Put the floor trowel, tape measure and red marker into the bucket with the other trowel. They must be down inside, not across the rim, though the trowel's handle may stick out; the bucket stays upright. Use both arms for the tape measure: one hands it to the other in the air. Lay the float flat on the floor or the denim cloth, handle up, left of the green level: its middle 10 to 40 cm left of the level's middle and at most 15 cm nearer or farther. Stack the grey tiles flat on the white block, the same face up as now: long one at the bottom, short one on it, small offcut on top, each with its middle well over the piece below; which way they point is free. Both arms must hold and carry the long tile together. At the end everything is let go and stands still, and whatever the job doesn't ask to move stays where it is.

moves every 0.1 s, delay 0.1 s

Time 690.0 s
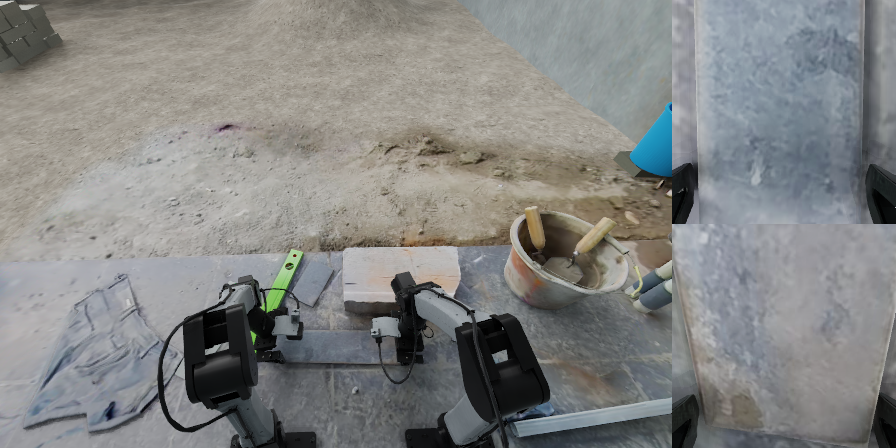C549 R542714321491599488503512599098 L460714323540591489496489401098

R499500493 L499501492
R499500493 L499501492
R499500495 L498501493
R500501495502500500500 L498502493500499500500
R500502494505500500500 L498503493503499500500
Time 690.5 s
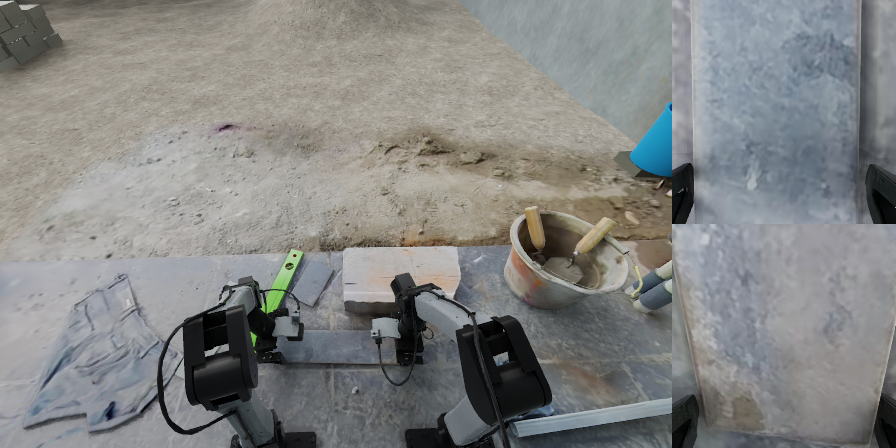C549 R542714320491599490503510599098 L461714322541591490496490401098

R500503494506500500500 L498504494505500500500
R500503494506501499500 L499504494505500499500
R501502497505501499500 L498503496504500499500
R501502499504501499500 L498503498503499499500
L498502498
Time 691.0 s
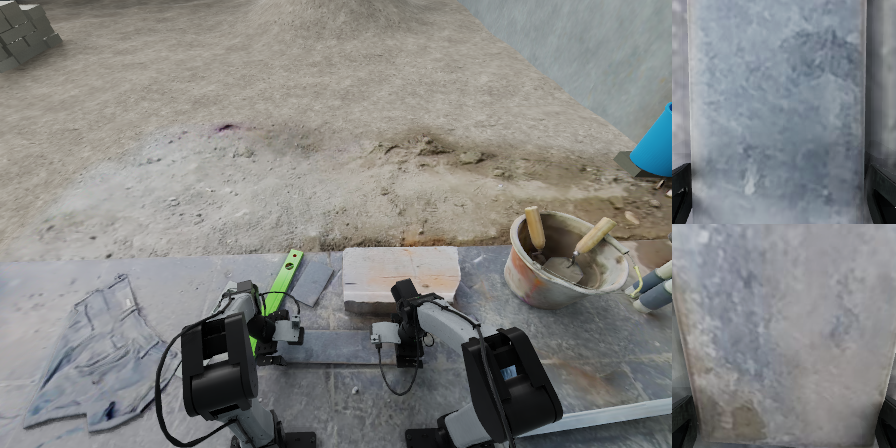C549 R542716320491600498502502600098 L461715322541591496496498400098

L498502497
L498501496
L498501496
L497501496
L497501496
L497501497
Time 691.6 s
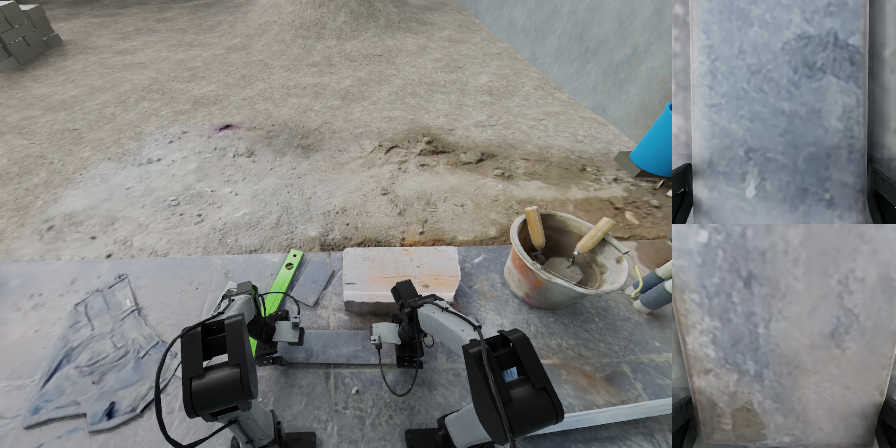C549 R542716320491600499502501600098 L461715322542591498496500400098

L497501498
L497501498
L497501498
L497501498
L497501498
L497501499
R501500499501501499460 L498501499500500502460
R501500499501501499460 L498501499499500502460
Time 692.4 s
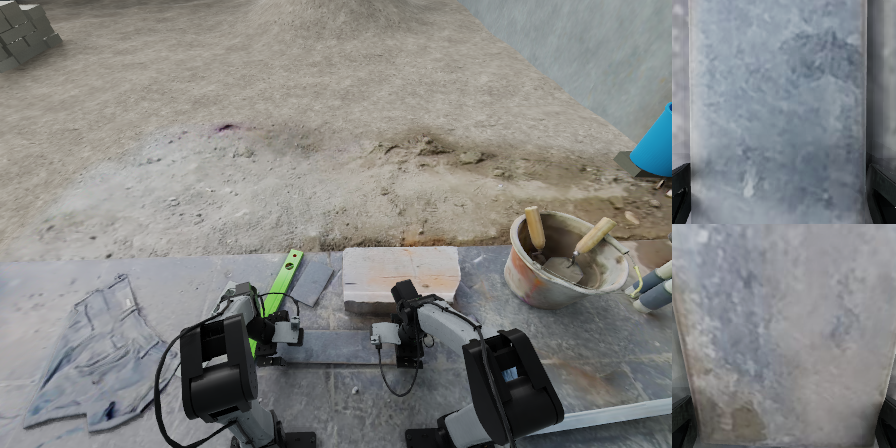C549 R542716320491600499502501600092 L461715322543590499496500400091

R501500498500501499460 L499501499499500501460
R501500498500501499460 L499501499499500501460
R501500498500501499460 L499500499500500501460
R501496498 L499497499
R501493498 L499493499
R501483499 L499483500
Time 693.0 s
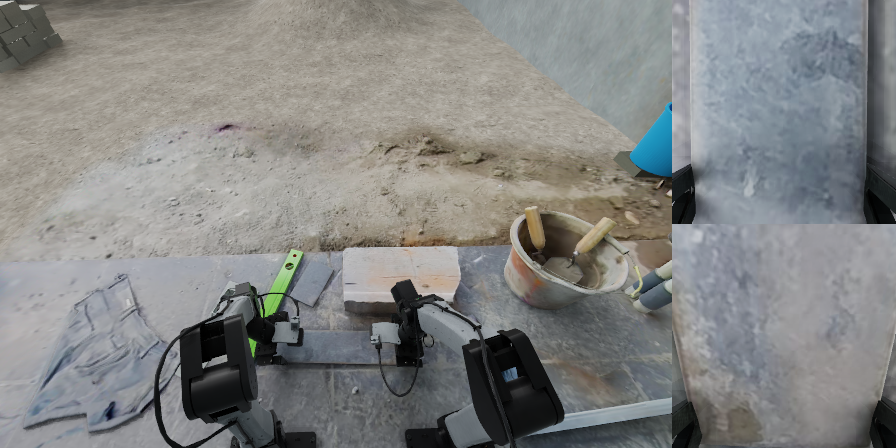C549 R542716320491600499502501600092 L461715322543590498496500400092

R501473500 L499473501
R500463507505501500490 L498464507503500501490
R499455519509501500490 L497457518508500501490
R499462525512501499490 L497464524510500501490
R500473525512501499490 L498475523510500500490
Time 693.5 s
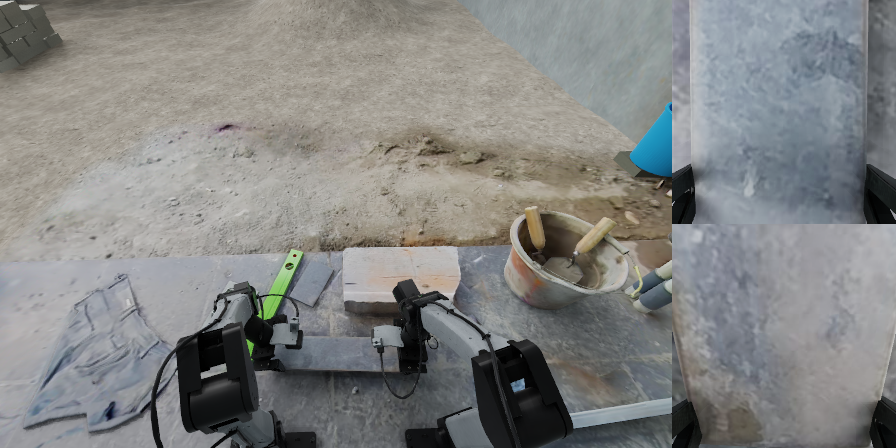C549 R542709314490599491502509600092 L461708316542590490496491400092

R500480521510501499490 L499484519508500500490
R501482519509500499490 L499486518508500500490
R501482519509500499490 L499486518508500500490
R501482519509501499490 L499486518508500500490
R501484516508501499490 L499487515507500500490
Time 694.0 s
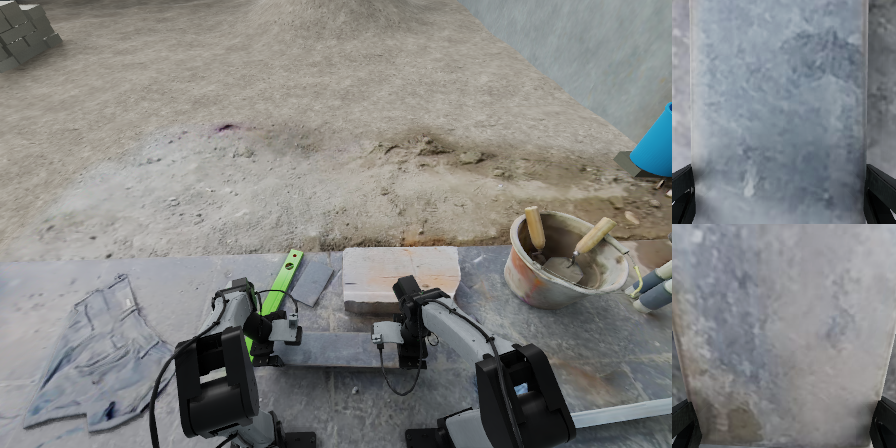C549 R541706317490599495502505600092 L461705319542591494496496400092

R501489511506501499490 L500492510504500500490
R501494505 L500497504
R501498502
hold
hold
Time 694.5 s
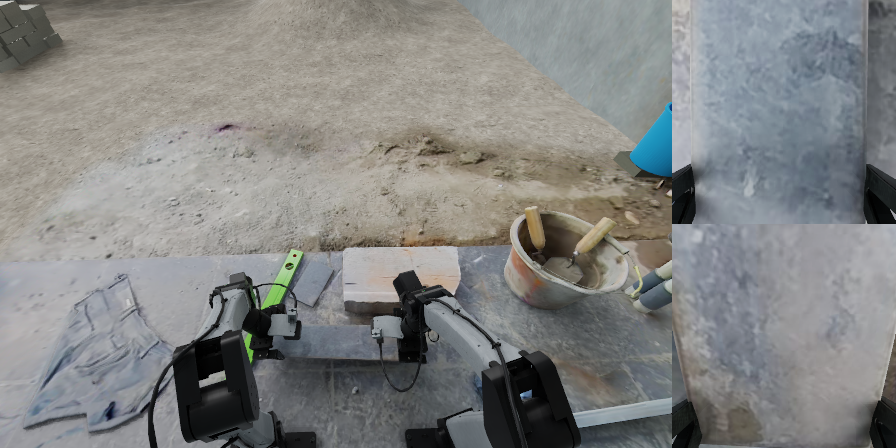C549 R541704319491600500503501600092 L461703322542591498495500400092

R509488507 L508489506
R516477513 L516478513
R524474521 L524475522
R529479526 L528479525
R529485524 L528485522
R529492523498499501490 L528491521497498501490
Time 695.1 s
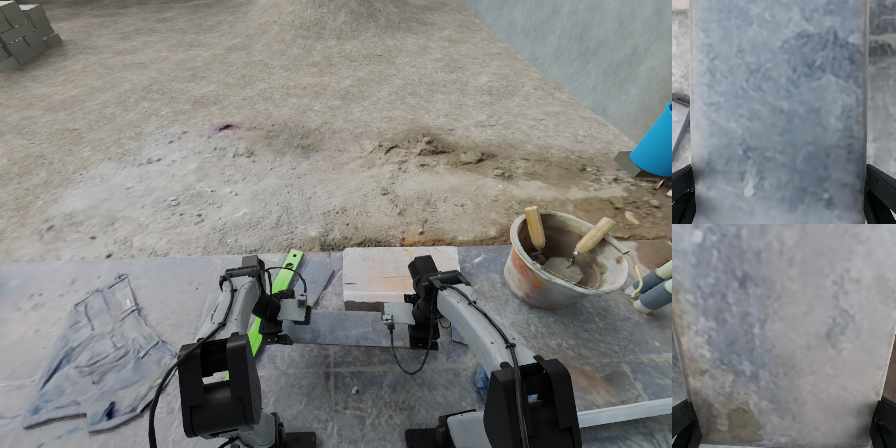C549 R549693326491600503504498600092 L469693329542591500494503400092

R530496523497499501490 L529496521495498501490
R529498523497499501490 L528498521495498501490
R529500524497499501490 L528499522495498501490
R530501525497499502490 L529500523496498501490
R530502524497499502490 L529502522496498501490
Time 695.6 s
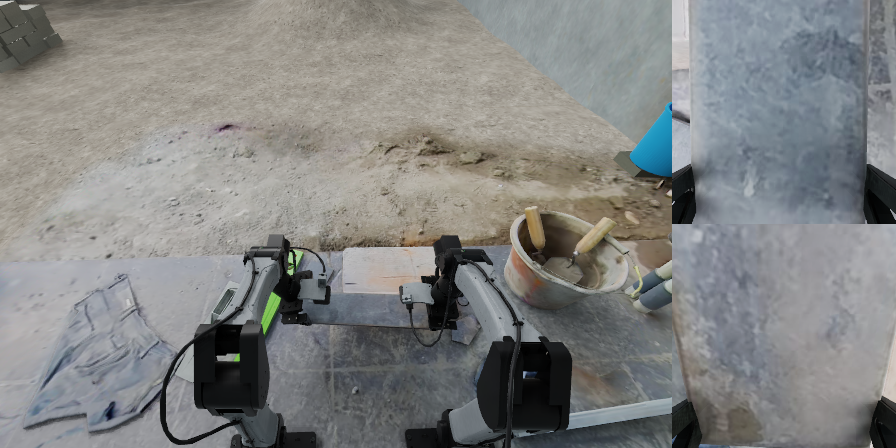C549 R563688337492600503505498600092 L482687341542591500493503400092

R531504525498498502490 L530503523496498501490
R532505526498499502490 L531505524496498501490
R530507525497499502490 L530506523496498501490
R531509525497499502490 L530508522495498501490
R531510525497499502490 L530509523495498502490
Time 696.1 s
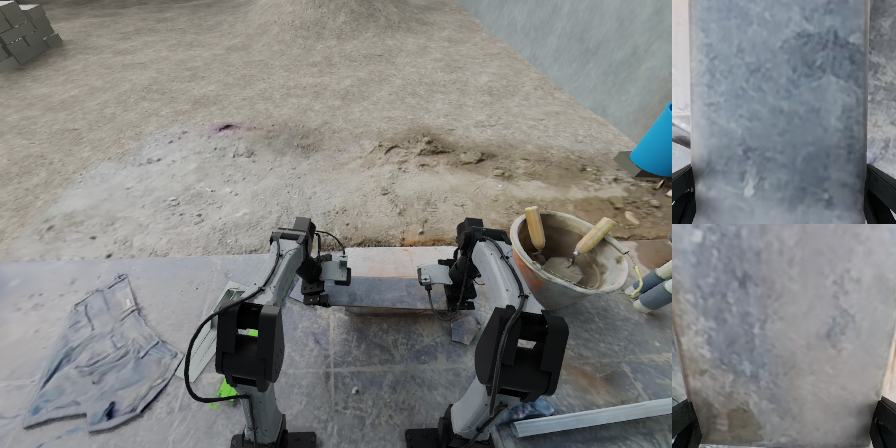C549 R576685348492600502506498600092 L495686352542591500493503400092

R530511525498499502490 L530510523496498502490
R531513525498499502490 L530512523496498502490
R532514526498499502490 L531513523496498502490
R531515525498499503490 L530514523496498502490
R530516525498499503490 L529516522496498502490
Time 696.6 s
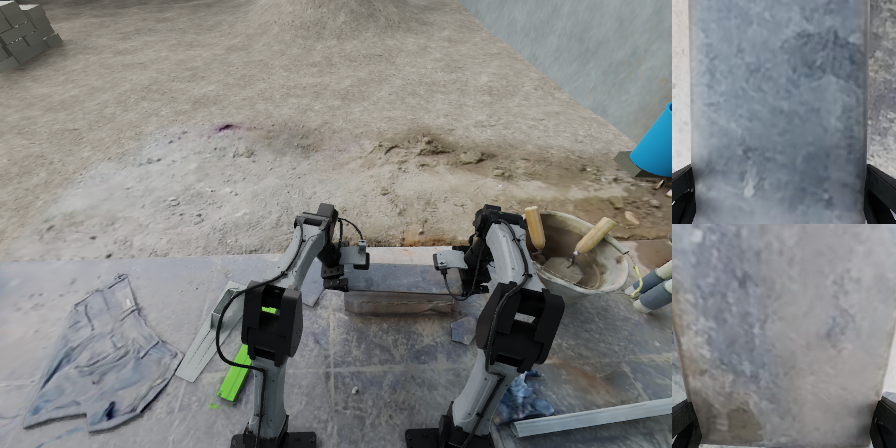C549 R589686359492600503506498600092 L508686364542591500492503400092

R528517523498499503490 L526517520495498502490
R524517521498499502490 L523517519496498502490
R519517516498499502490 L518517514496498502490
R515519513498499502490 L513519509496498502490
R512520510498499503490 L510520507496498502490
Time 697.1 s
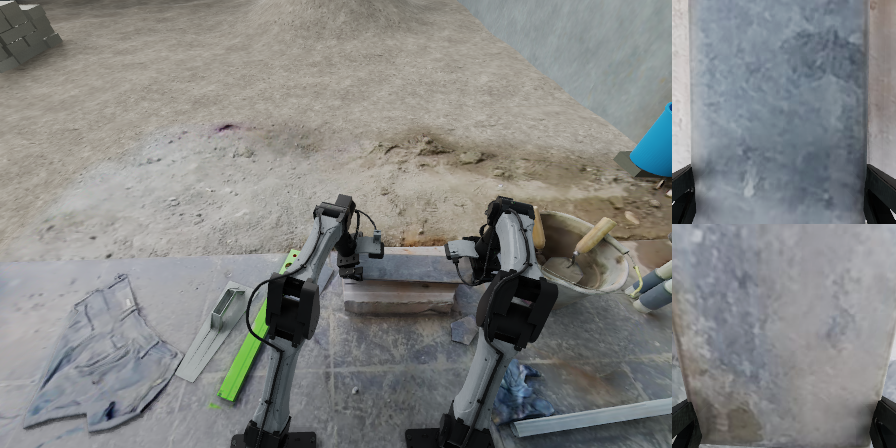C549 R598688367492600502506498600092 L517688372542591499492503400092

R510521508498499503490 L509521505496498502490
R509521506498499503490 L508521503496498502490
R507519505498499503490 L506519502496498502490
R505519504498499503490 L504520501496498502490
R504520503498499503490 L502521500496498502490
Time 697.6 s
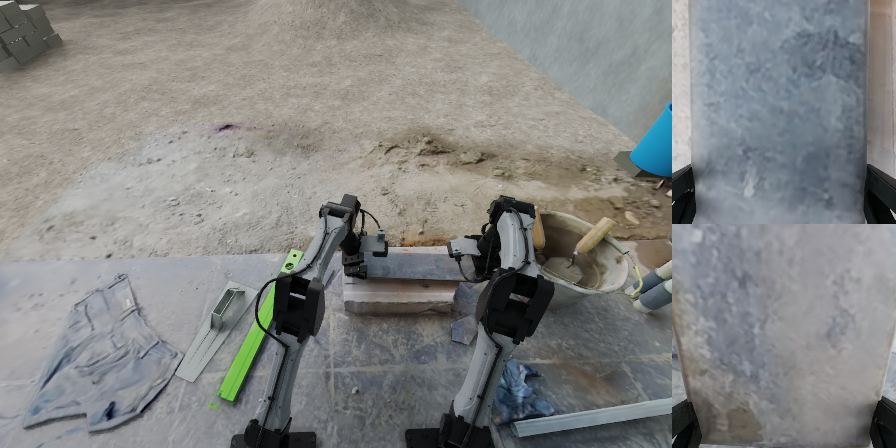C549 R600690370492600502506498600092 L520690374542591499493503400092

R503522501498499503490 L501523499496498502490
R502522500498499503490 L501523498496498502490
R502521499497499503490 L500523497495498502490
R500522496496499503490 L499522494494498502490
R500521495496499503490 L499521493493498502490
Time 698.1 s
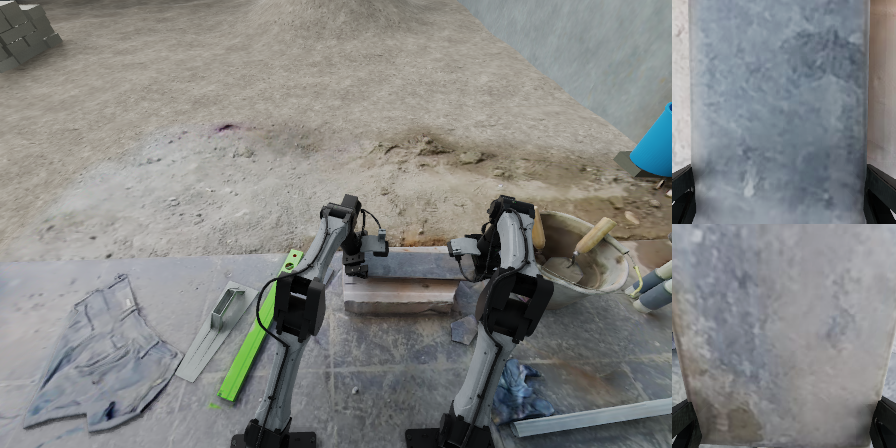C549 R601691371493600504505497600092 L520691376543590501493504400092

R500521495495499504490 L499521493493498502490
R499521495496499504490 L499520493494498502490
R500521496496499504490 L499520494494498502490
R500517496497499503490 L498515495495498502490
R499510498498500503490 L498509498497499502490
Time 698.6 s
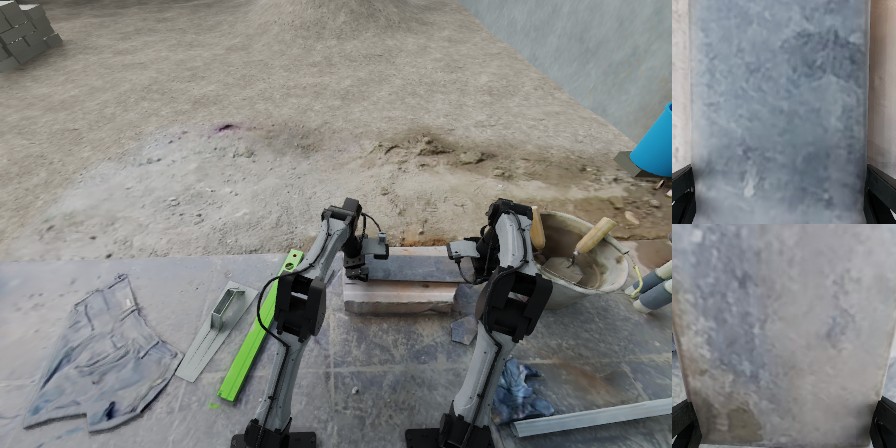C549 R601694370493600500505500600092 L521694374542591498493501400092

R498504499 L498504500
R498502500 L499503500
R498502500 L499503500
R498501500 L499503500
L499503500
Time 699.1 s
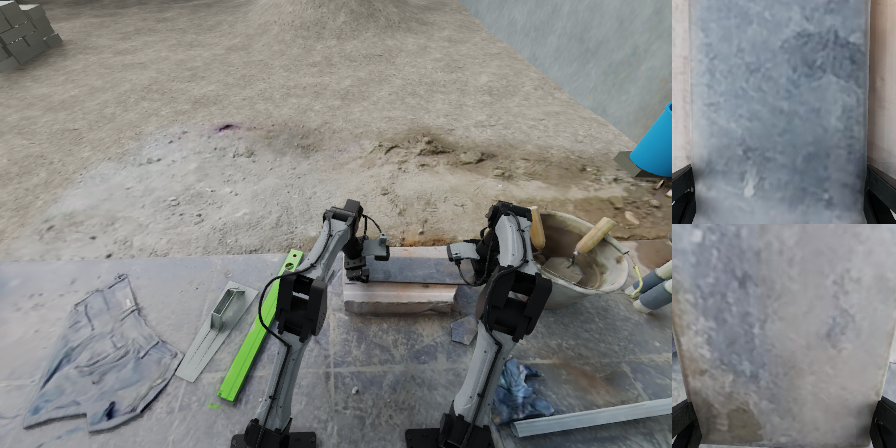C549 R601696370491600500505501600092 L521695374541591498493500400092

L499503500
L499502500
L500502500
L500502500
L500502500
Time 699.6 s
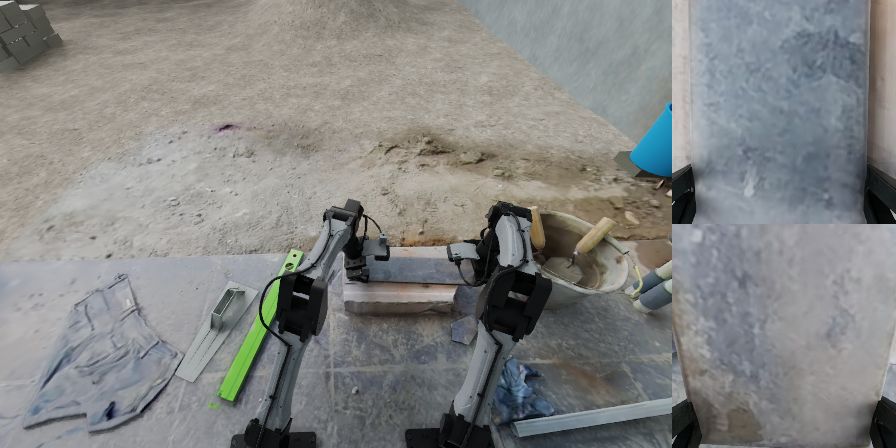C549 R601696370491600499505501600092 L521695374541591497493500400092

L500502500
L499502500
L499502500
L499502500
L499502500
L499502500
R499499501501500500514 L500501500
R499499501501500500507 L500500500
R500495501502500500506 L500500500500500500514
R502492499502500498500 L500500500500500500507
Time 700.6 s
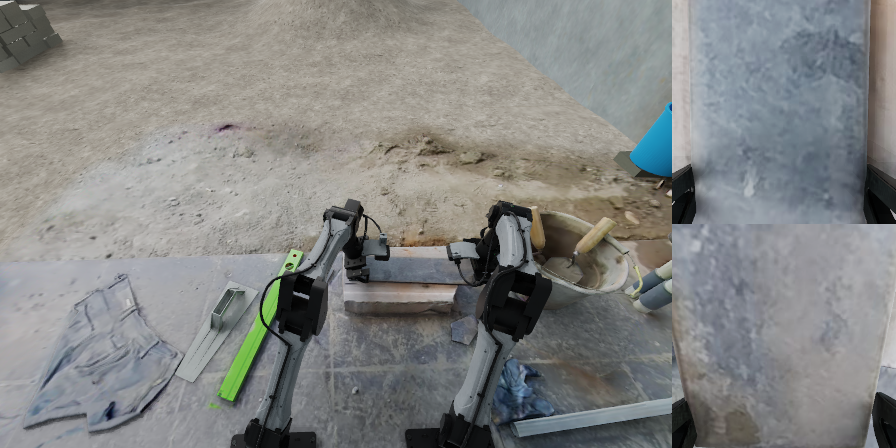C549 R600696371488599501505500600098 L521695374541591497493500400092

R504487499502500496500 L500495500501500499506
R504482498503500495500 L501491502504502499500
R505477499505500494500 L500487503505502499500
R505473499506500494500 L500482503507503498500
R504470496504502495500 L500476503508503498500
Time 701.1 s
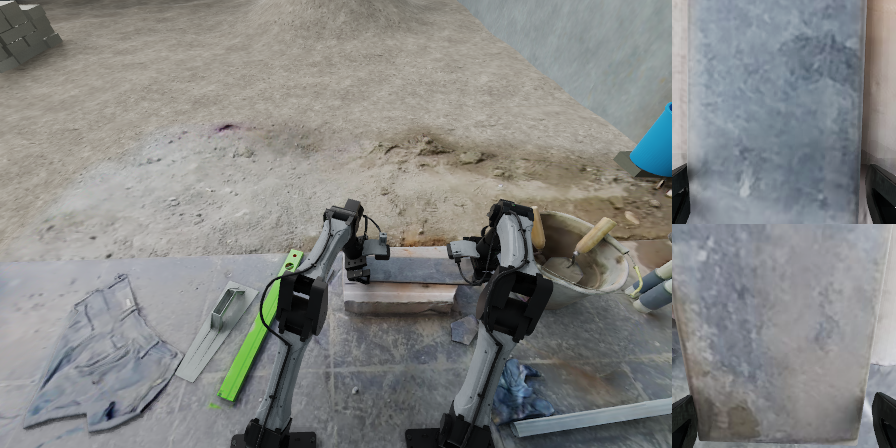C549 R600693371489599503505497600098 L521695373541591496496497400097

R504472494502505496500 L500472502509503498500
R503477488501516497500 L495466503508501497500
R502481483500525498500 L490461504507498497500
R499484476500533499500 L477463506505490496500
R498490474499538500500 L464466508503482494500
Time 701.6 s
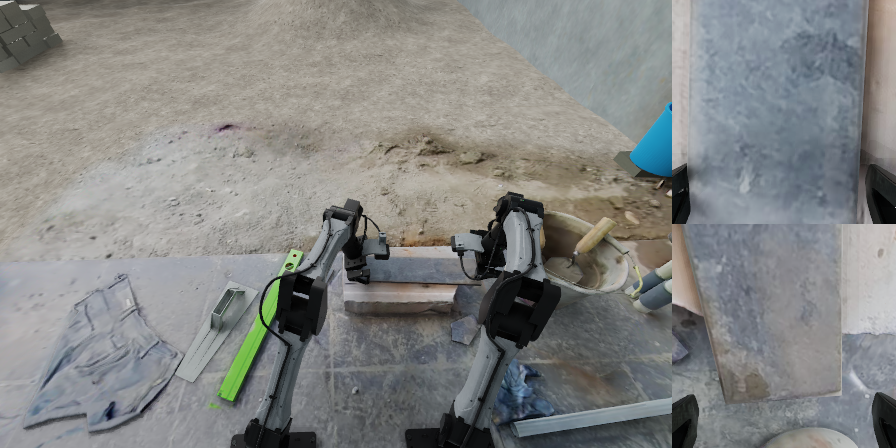C549 R600683369491599511522491597098 L519695373540591496501495400098

R496496471498541501500 L456470507503477493500
R496499470498543502500 L456475505503475492500
R496500468499544502500 L463479501503476492500
R496500467500545502500 L466483500503477492500
R495500466500545502500 L469482501506478492500
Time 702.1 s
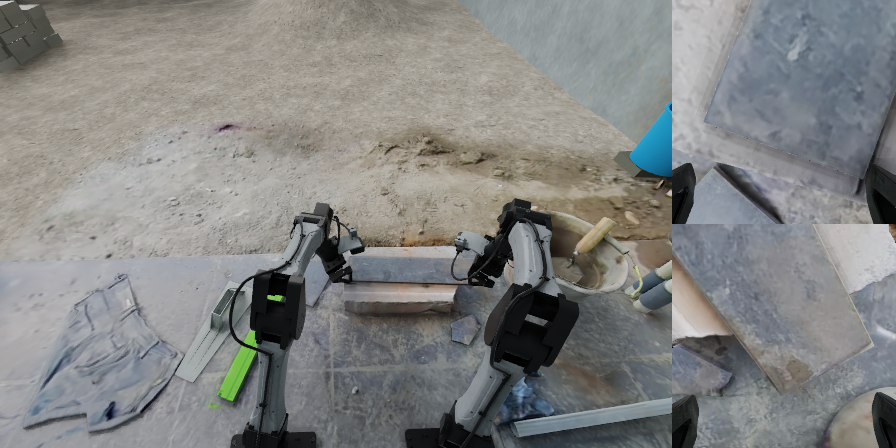C549 R598680361494598519565489575098 L502696373546589505537486408098

R495501465500545502500 L468482502508479494500
R496503465501546501500 L465482502510477495500
R498504464501546501500 L462487499510476496500
R498505463501547501500 L464486495511474494500
R498506464501546501500 L465481495514472492500
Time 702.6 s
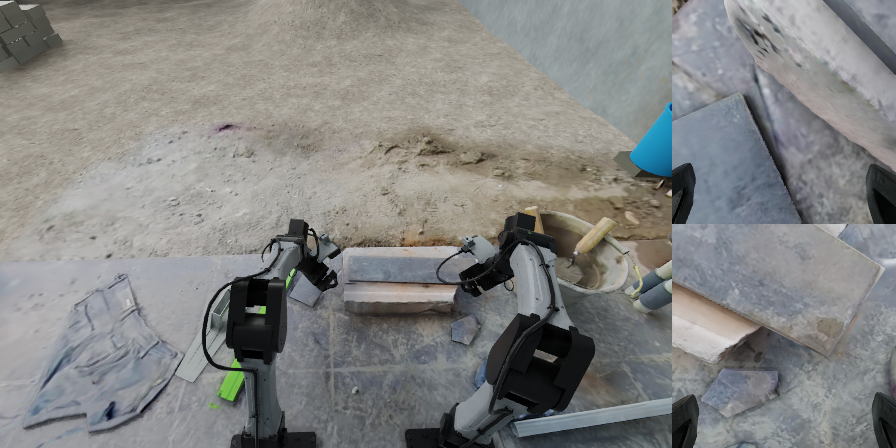C549 R595678352500596526592490537098 L488703372544587522565486425098

R498508464502546501500 L467481495515472492500
R499508464502546501500 L467484494514471492500
R499509463503547501500 L480492499512480494500
R498509464503546500500 L491498505510487496500
R497510464504546500500 L500490508510496498500
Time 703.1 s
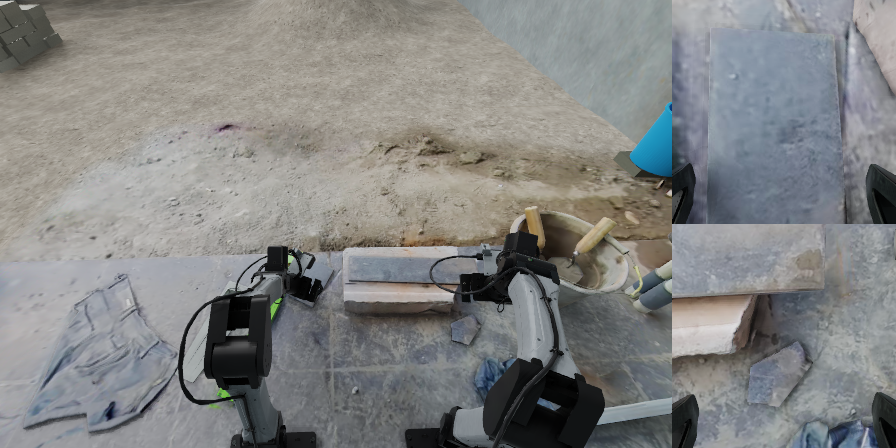C549 R593677340510594532599495484098 L474710369536581546589486456098

R498510465504546500500 L503485506508501500500
R500511467504543499500 L504484505507504501500
R502511470504539499500 L504483505508505501500
R504511477502528498500 L505482505508506501500
R506511484499518497500 L505482505509506501500
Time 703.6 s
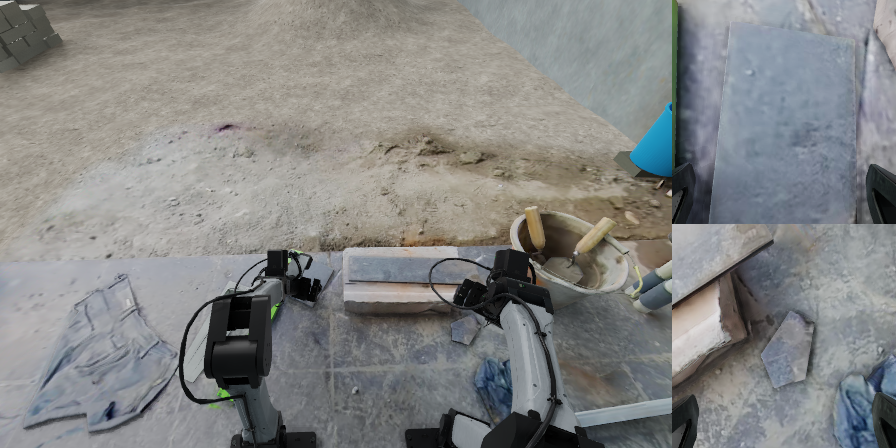C549 R590676331520592533580503440098 L473711370534580549591485462098

R506512489497511496500 L505482505508506501500
R505513490496507495500 L505484503507505501500
R504513490496505495500 L505484503506504500500
R504513490495504495500 L504487502505503500500
R504508491496503496500 L503493501502502499500
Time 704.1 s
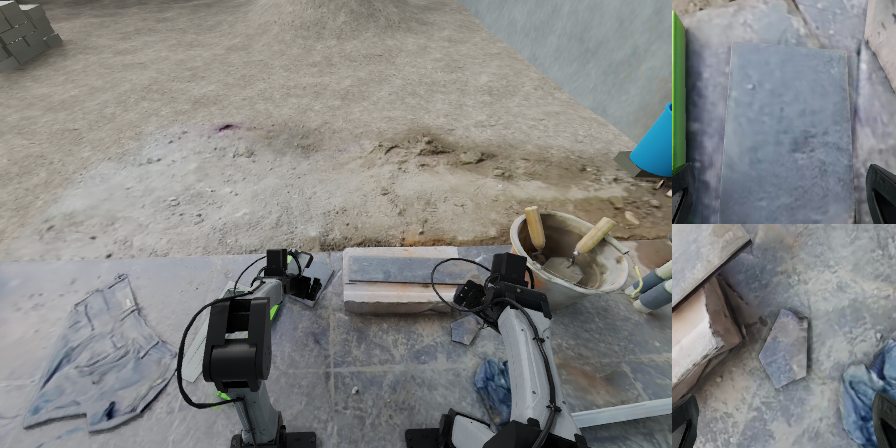C549 R590678329524592530573503432098 L473707371535577553590489458098

R504503495498502496500 L502498500
R503502497
hold
hold
hold
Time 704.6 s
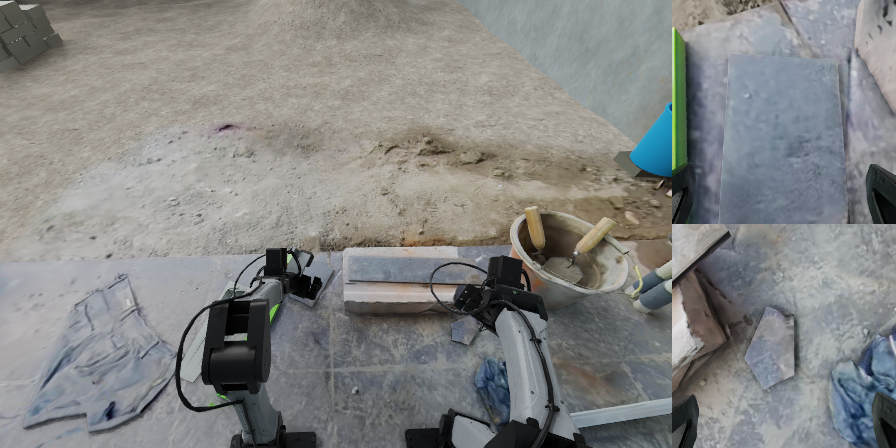C549 R592679327528592528572499430098 L474706371536577553589489456098

hold
hold
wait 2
L504509506
L507516510500501500500
L507518511
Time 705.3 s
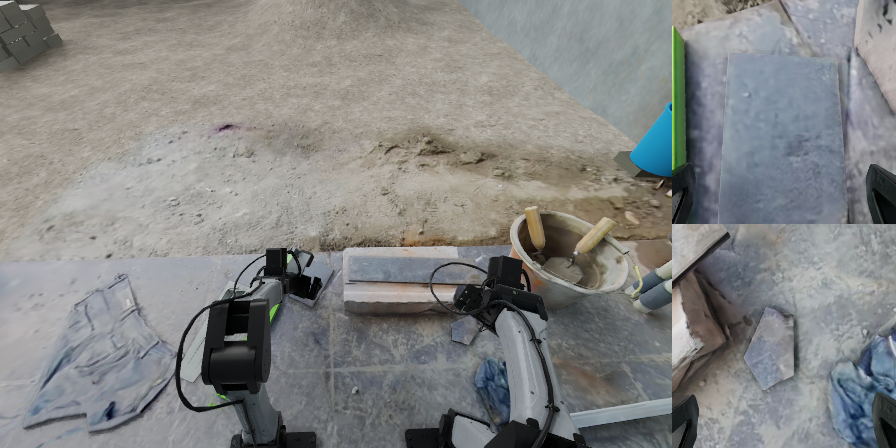C549 R592679327528592528572499430098 L474707372536577553589489456098

L507521509
L507517511
L505513511
L505511509
L507508505
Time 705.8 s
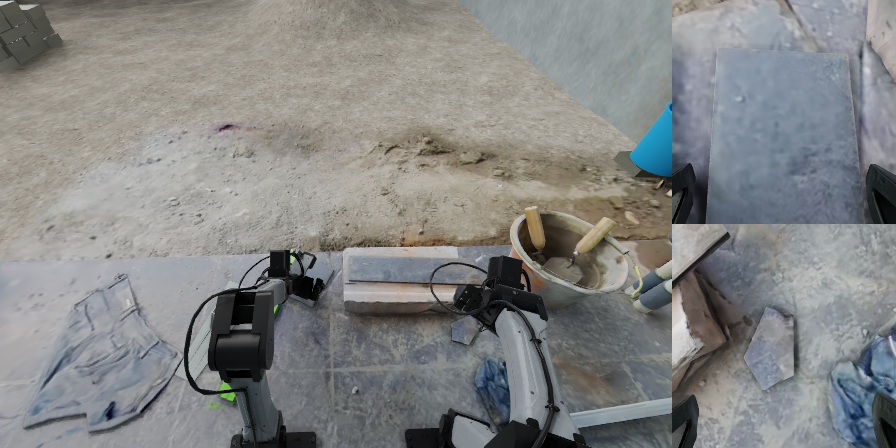C549 R592679327528592528572499430098 L475712374537577552589488455098

L509507503
L510507501
L507508500
L504508500
L502509499
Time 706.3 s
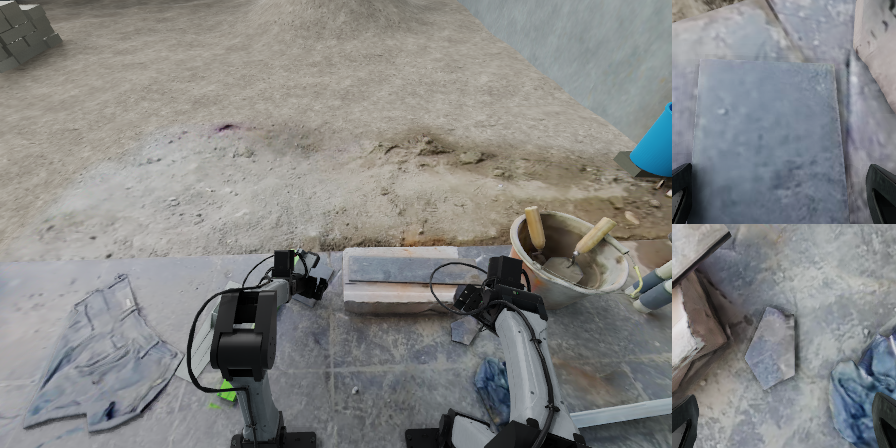C549 R592679327528592528572500430098 L478712374538576553588488454098

L502509499
L502510499500499504500
L502511499501499506500
L501513498502499508500
L499515496502498509500
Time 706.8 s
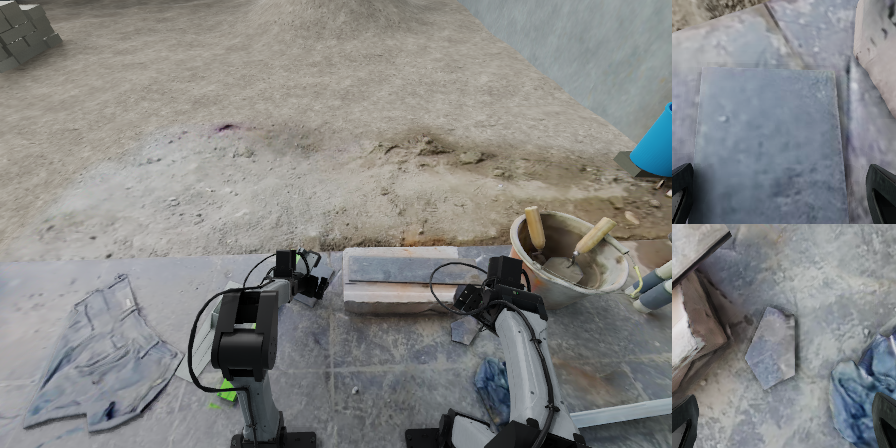C549 R592679327528592528572500430098 L479712375535575555589491455098

L497515496501499509500
L495514496500499508500
L495512497500499506500
L496511496499499505500
L497511496499499504500
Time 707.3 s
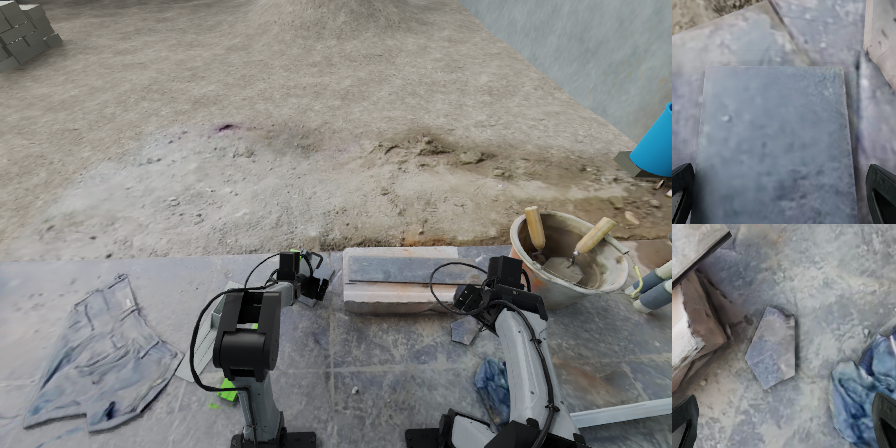C549 R592679327528592528572500430098 L478713375531576557589497455098

L498511496499500504500
L498511496499500504500
L499509496499500503500
L499508497
L499506498
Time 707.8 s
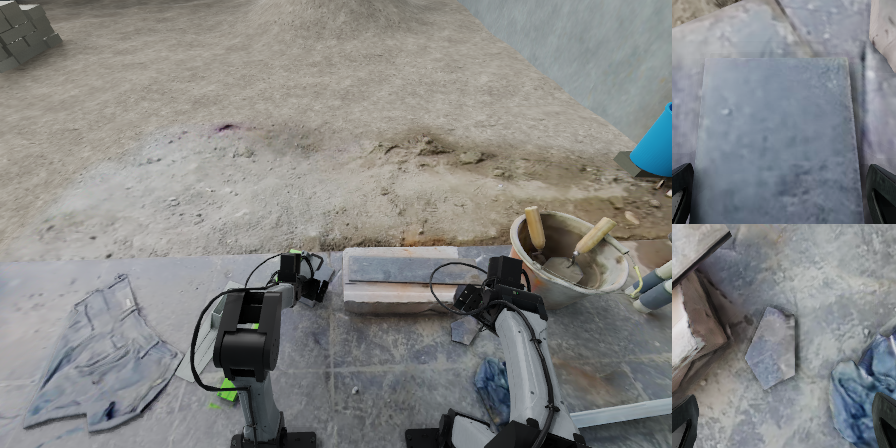C549 R592679327528592528572500430098 L478714375529577557589500455098

L499505499
L500504499
L500503499
L500503499
L500503499
L500503499
L500503499
L500503499499500500460
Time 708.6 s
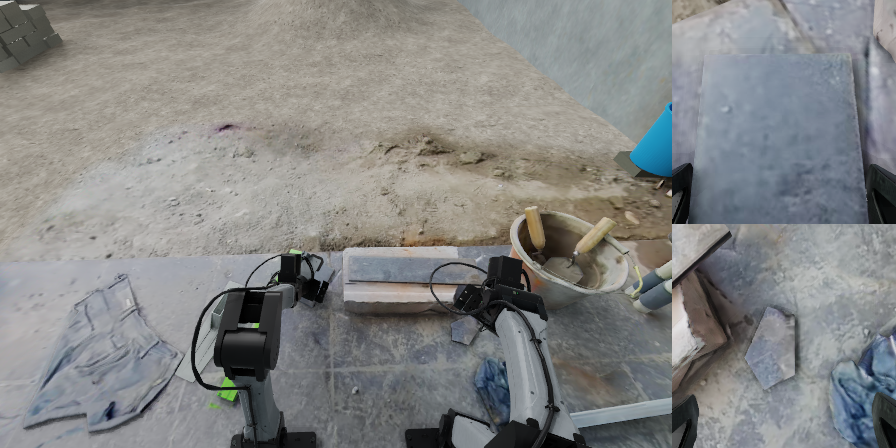C549 R592679327528592528572500430098 L478715375528577557589501455098

L500502499499500500460
L500502498498500500460
L500502499499499500460
L500502499499499500460
L502495501500500500490
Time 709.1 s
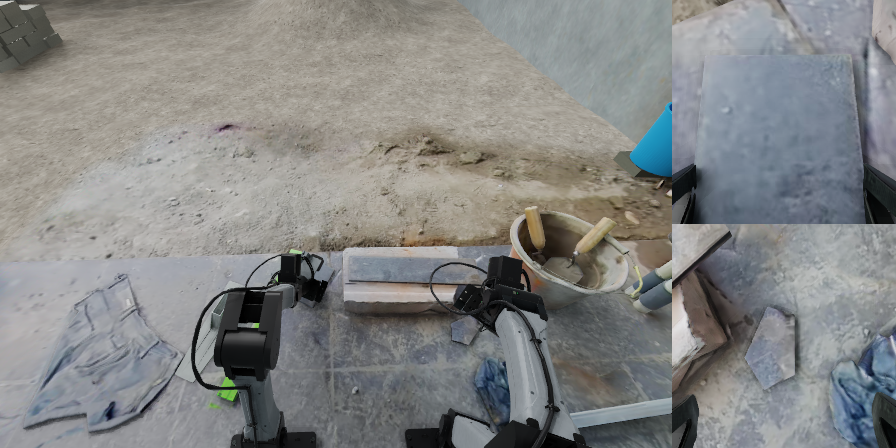C549 R592679327528592528572500430098 L478715375529577558589500455089

L505488504502501500490
L505485503
L505481503
L506472502
L507463500503501499490
L505459498503500499490
L503455499503499499490
L502458505506499498490
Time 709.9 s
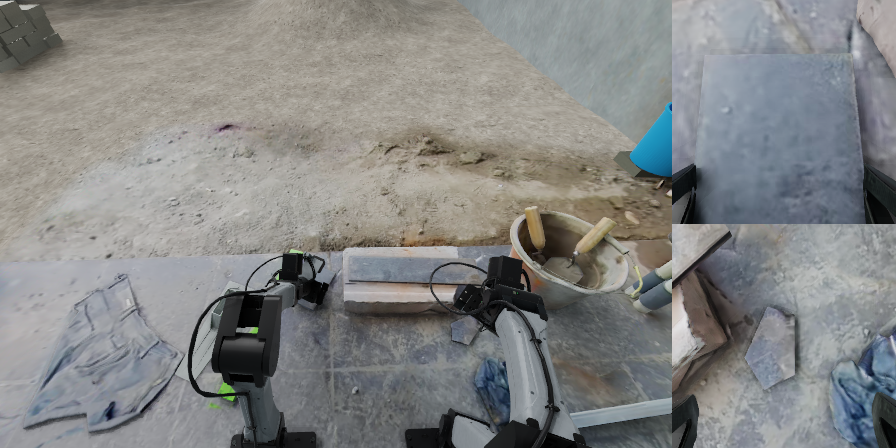C549 R592679327528592528572500430098 L479713369527582550589498454089

L502460512509499498490
L503461516511499497490
L503461517511499497490
L502461516511499497490
L503461516511499497490
L503462516510499498490
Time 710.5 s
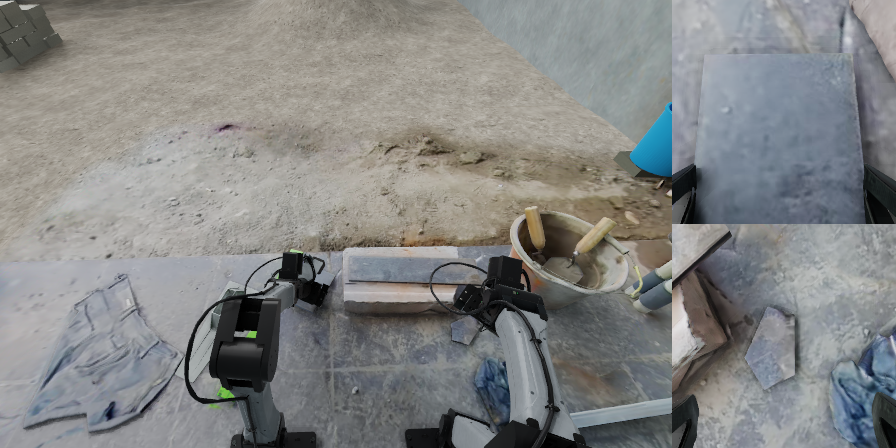C549 R592679327528592528572500430098 L479711368527582550589498455089

L502468514509500498490
L502478511507500499490
L501490506503500499490
L501498503
L501499502
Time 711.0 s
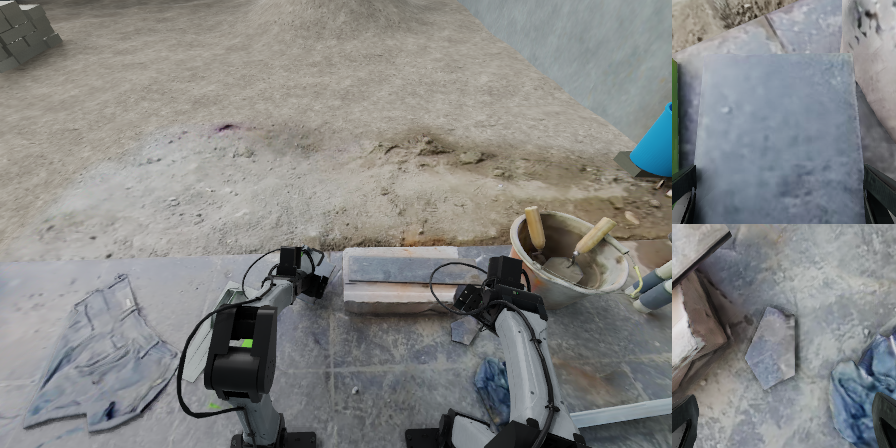C549 R592679327528592528572500430098 L479704372528578556590500456089

hold
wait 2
L499491508499499498490
L497481516497498495490
L498476522495498494490
L501480522493499492490
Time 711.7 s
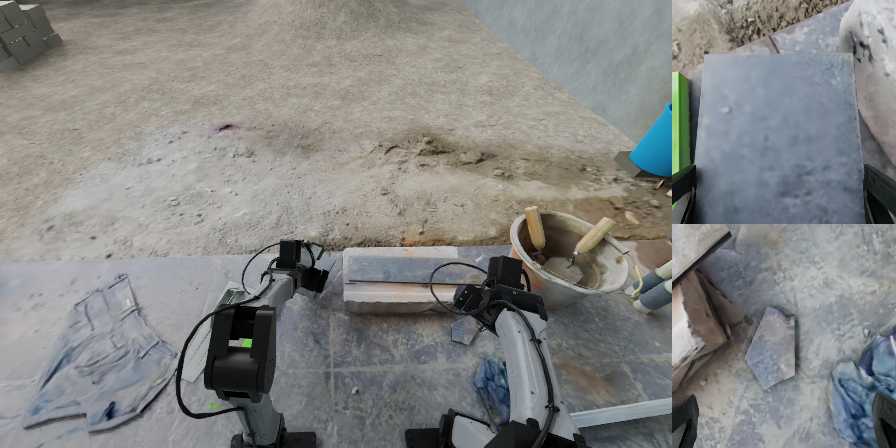C549 R592679327528592528572500430098 L480697375529578556590498456089

L504492520490500493490
L507501518487502493490
L515505517487505494490
L522505517488507494490
L531508513488510494490
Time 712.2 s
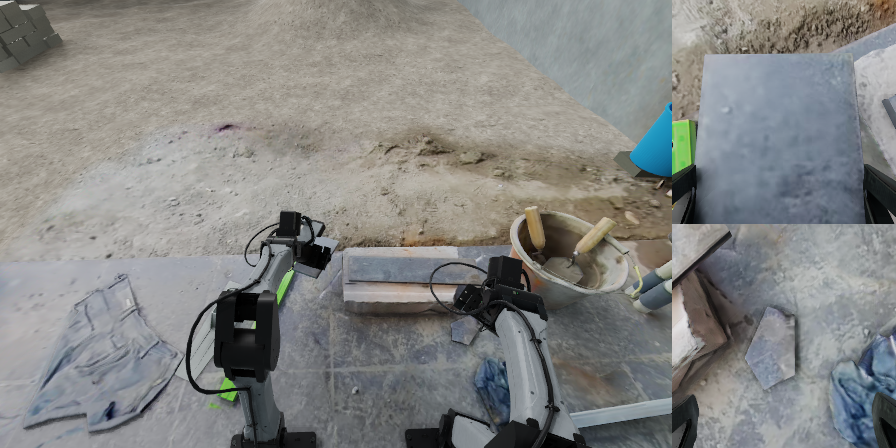C549 R592679327528592528572500430098 L483688385535580548589488455089

L538511509489513495490
L547514503491517495490
L550515499493520496490
L540515496494517497490
L539513493498519497490
